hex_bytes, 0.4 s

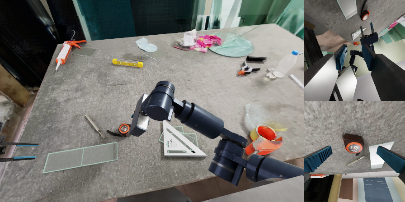R -100 601 335, -46 88 8, -16 1 -99, 92. L -359 430 153, 86 47 19, 4 -43 90, 30. Base. Head -11 52. Camera 681, 0 78 63, 100 0 0

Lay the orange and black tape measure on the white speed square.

7BF7DE8538017DC7FB012800800800800800800ABF800800800800800
